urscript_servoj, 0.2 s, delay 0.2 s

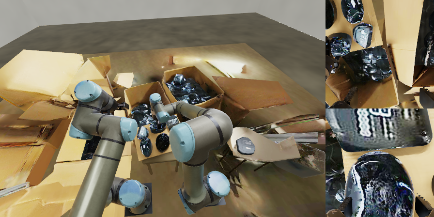R joints 107 -73 108 -126 -90 -80, 484 63 424, 0 -1 -100, -99 -14 0, 88. L joints 73 -126 112 -104 -82 -14, 377 281 763, 49 -1 -87, 1 100 0, 87. Camera -123 53 1306, 66 -4 -75, -9 -100 -3
servoj([1.8641, -1.2725, 1.8853, -2.1985, -1.5776, -1.4039]) # right
rq_move(0) # right
servoj([1.2723, -2.2041, 1.9545, -1.8195, -1.4382, -0.2473]) # left
rq_move(2) # left

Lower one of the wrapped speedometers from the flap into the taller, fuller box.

servoj([1.8641, -1.2574, 1.8960, -2.2234, -1.5777, -1.4035]) # right
rq_move(0) # left
